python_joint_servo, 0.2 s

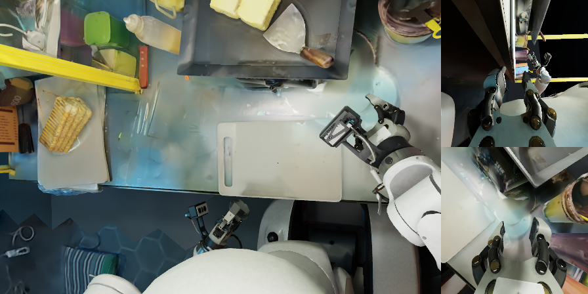R joints -98 -47 81 -138 -66 -11 53, 369 -153 117, 67 42 -61, 68 -68 27, 55. L joints 138 -97 -105 -94 -17 -52 -62, 130 171 5, 83 -55 0, 0 0 100, 30. Camera 304 -200 865, -1 44 -90, -1 -90 -44
right.servo_j([-1.709, -0.826, 1.421, -2.405, -1.148, -0.195, 0.928])
right.gripper.move(0.055)
left.servo_j([2.402, -1.696, -1.835, -1.638, -0.303, -0.916, -1.081])
left.gripper.move(0.030)

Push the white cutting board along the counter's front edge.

right.gripper.move(0.056)
left.servo_j([2.410, -1.677, -1.838, -1.625, -0.333, -0.930, -1.093])
left.gripper.move(0.040)
